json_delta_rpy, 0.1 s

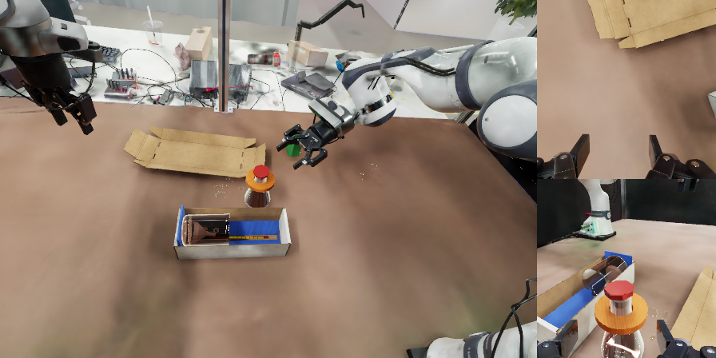R 543 -176 161, -43 82 -37, 89 46 -1, 80. L 515 341 281, 0 0 -100, -41 -91 0, 64. Camera 3 2 717, 63 -16 -76, -9 -99 13

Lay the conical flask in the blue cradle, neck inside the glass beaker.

{"right": {"position": {"x": -0.2, "y": 0.6, "z": -11.7}, "rotation": {"roll": 2.2, "pitch": 1.4, "yaw": 0.0}}, "left": {"grip": 0.74}}
